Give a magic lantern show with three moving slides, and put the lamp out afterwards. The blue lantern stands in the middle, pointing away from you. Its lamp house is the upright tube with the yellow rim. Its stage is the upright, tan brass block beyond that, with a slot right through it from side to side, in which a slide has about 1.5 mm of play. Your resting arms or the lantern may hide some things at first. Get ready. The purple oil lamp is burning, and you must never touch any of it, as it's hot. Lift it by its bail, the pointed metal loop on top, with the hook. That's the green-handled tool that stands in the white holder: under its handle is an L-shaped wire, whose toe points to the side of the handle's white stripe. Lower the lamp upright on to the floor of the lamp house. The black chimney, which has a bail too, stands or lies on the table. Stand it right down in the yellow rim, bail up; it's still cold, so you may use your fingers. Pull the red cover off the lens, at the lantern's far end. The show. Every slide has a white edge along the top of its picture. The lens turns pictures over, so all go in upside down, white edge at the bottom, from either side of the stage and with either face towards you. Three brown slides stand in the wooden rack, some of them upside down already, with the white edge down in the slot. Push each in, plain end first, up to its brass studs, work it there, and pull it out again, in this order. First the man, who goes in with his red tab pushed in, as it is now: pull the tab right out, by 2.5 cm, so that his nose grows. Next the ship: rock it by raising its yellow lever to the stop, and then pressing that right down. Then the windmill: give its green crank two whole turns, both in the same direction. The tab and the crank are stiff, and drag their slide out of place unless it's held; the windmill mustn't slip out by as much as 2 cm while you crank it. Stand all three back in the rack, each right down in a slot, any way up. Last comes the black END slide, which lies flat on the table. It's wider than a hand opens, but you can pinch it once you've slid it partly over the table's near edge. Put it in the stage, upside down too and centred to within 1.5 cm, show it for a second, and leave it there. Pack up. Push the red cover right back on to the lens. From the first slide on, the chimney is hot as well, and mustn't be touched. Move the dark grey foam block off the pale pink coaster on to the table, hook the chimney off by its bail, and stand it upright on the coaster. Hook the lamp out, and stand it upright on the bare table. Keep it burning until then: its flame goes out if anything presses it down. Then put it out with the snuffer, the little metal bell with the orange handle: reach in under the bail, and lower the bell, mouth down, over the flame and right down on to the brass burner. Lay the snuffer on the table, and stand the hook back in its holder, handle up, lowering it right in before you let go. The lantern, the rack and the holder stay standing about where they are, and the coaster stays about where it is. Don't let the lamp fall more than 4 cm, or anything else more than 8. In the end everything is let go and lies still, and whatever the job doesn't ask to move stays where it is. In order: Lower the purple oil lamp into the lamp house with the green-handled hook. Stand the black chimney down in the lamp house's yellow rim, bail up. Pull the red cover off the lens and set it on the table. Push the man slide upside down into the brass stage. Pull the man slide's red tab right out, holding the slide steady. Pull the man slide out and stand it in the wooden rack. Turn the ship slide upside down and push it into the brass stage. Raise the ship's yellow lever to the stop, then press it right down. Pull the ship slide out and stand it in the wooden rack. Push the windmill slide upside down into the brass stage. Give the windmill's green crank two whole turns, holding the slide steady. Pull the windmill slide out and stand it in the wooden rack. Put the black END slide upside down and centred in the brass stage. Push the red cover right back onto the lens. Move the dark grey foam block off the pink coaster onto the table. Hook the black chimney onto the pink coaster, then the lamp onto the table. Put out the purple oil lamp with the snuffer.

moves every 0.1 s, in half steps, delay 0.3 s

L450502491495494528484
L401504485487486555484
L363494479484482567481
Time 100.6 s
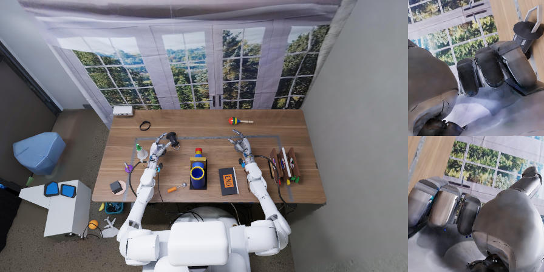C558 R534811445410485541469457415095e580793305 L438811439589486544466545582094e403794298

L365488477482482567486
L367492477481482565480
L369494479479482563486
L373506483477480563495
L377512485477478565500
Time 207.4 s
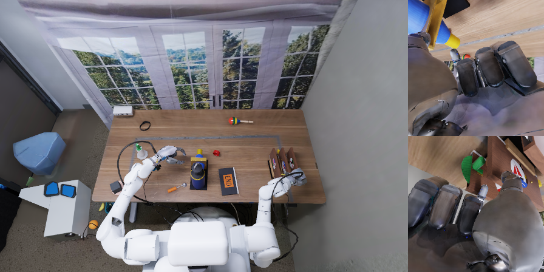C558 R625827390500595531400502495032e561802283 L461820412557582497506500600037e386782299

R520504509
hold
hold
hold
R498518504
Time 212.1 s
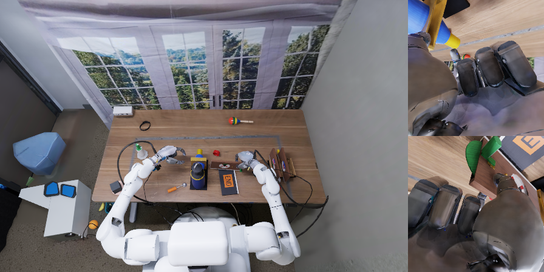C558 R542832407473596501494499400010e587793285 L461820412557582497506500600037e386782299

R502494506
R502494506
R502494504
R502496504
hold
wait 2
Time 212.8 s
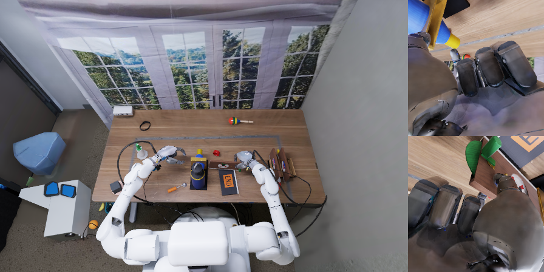C558 R541831408473596501495500400010e587793285 L461820412557582497506500600037e386782299

hold
R496502500
R490504501498500502494
R488504501
R484504499498498504494
R484504499
R486504499
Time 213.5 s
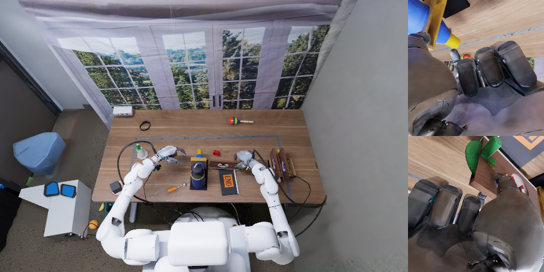C558 R541831408472596502494500400010e586793285 L461820412557582497506500600037e386782299

R486502499
R484502497
R484502497
R488500497
R494500498
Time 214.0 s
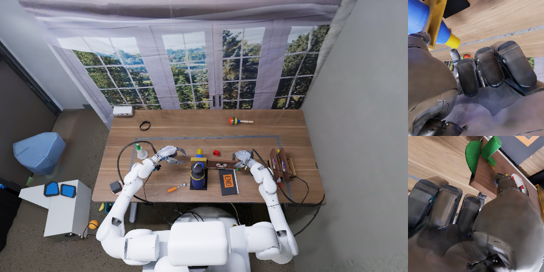C558 R539831409471596501494499400010e585794286 L461820412557582497506500600037e386782299

R496500498
R496500498
R496500498
R496502498
R496502498
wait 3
R496506498
R494510500
R486502499500502496494
R482494499500502492494
R468484500501498490494
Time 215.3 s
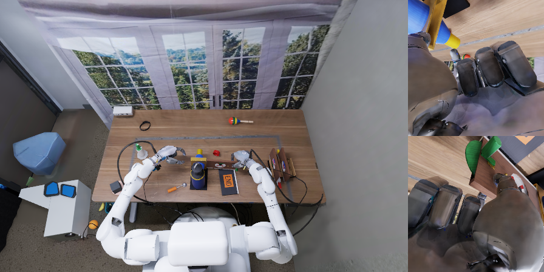C558 R537832409471596501495499400010e584794287 L461820412557582497506500600038e386782299

R464482502501498490494
R452482503500500492494
R444484503500500494494
R430488504
R424494504
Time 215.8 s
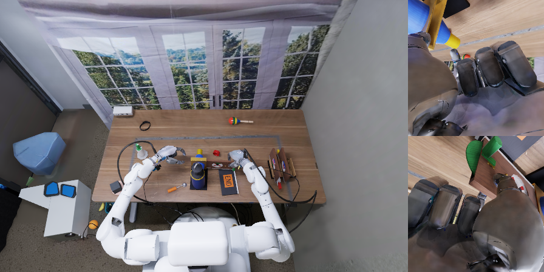C558 R532830409478598501494500400010e582795289 L461820412557582497506500600038e386782299

R422496504
R424498504
R438498503
R450500503
R460500502
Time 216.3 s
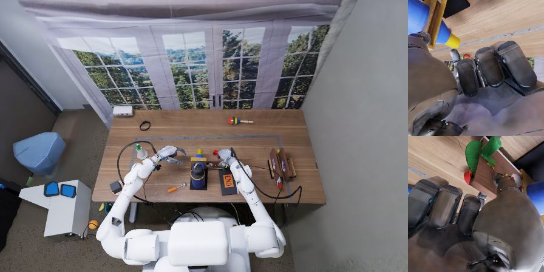C558 R514828410481598501494500400010e573799295 L461820412557582497506500600038e386782299

R464500502e487500517
R480502501e495498514
R492502502
hold
hold
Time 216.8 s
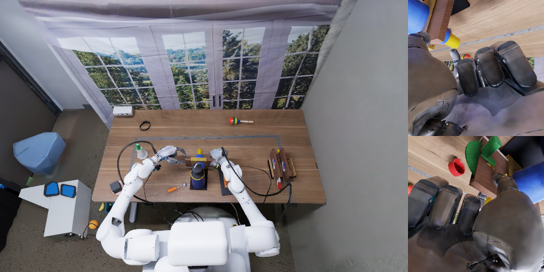C558 R503828410480598501494500400010e567800298 L461820412557582497506500600038e386782299

R502500500500500500529
R502500500500500500529
R502500500500500500518
hold
hold
hold
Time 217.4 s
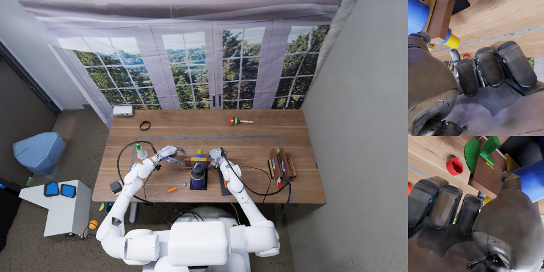C558 R502828410480598501494500400032e568800299 L461820412557582497506500600038e386782299

hold
R514468501498500500500
R526436501496500502500
R538434510481504519500
R542454510466506536500
R552462505454510540500
R554458497448512539500e531472558
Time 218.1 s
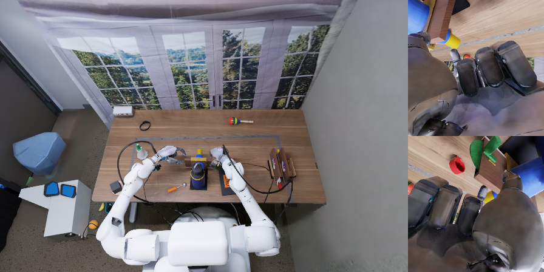C558 R504822409477597495495494400033e569799302 L461820412557582497506500600038e386782299

R547448484446514537500e543466556
R548448472442514533500
R534448458440518531500
R535452452441522523500
R519466443443526521500
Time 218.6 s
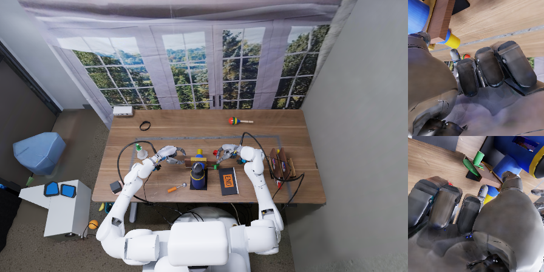C558 R514813405448576462497454411033e574794312 L461820412557582497506500600038e386782299

R515476445443530517500
R508494456451534515500e529482487
R508508470459536512500
R505522480467534510500
R503526490474530509500
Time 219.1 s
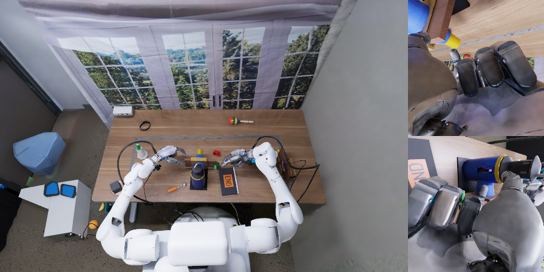C558 R520802391420530447498412453033e593780317 L461820412557582497506500600038e386782299

R502532496478532507500e571438476
R502536500476538505500e589418477
R505550510472550505500e570444466
R505568514466562508500e537484450
R507588522461572512500e501524434
